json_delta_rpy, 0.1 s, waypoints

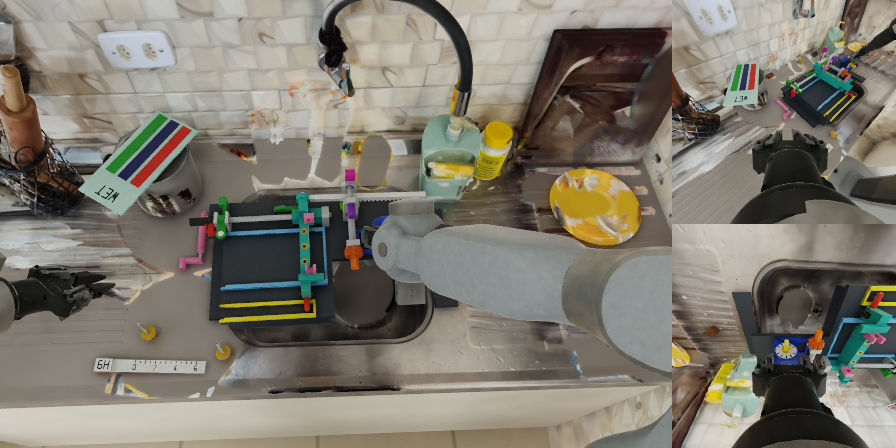R 570 -172 102, 51 1 -86, -2 100 0, 58. L 467 302 163, 48 -39 -79, -63 -77 0, 22. Camera 126 -62 952, 48 -2 -88, -4 -100 0

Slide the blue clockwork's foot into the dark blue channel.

{"right": {"position": {"x": 0.4, "y": 6.4, "z": 0.7}, "rotation": {"roll": 0.2, "pitch": 0.0, "yaw": -0.3}, "grip": 0.56}, "left": {"position": {"x": 0.3, "y": -0.7, "z": 0.1}, "rotation": {"roll": -0.1, "pitch": -0.2, "yaw": -0.1}}}
